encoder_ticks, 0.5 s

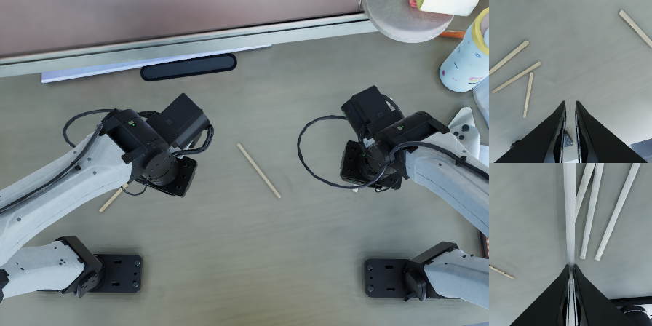R joints 29 80 45 -53 -1 42, 188 -200 47, 3 4 -100, -22 -98 -5, 7. L joints -43 82 54 -61 0 -23, 169 149 78, 2 -2 -100, -34 -94 1, 16. Camera 1 -1 856, 25 2 -97, 2 -100 -2
2380,2954,2557,1449,2032,2523,7,1555,2978,2661,1359,2052,1785,16

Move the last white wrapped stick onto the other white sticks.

2235,2991,2505,1502,2033,2446,2,1452,3113,2778,1365,2039,1496,15
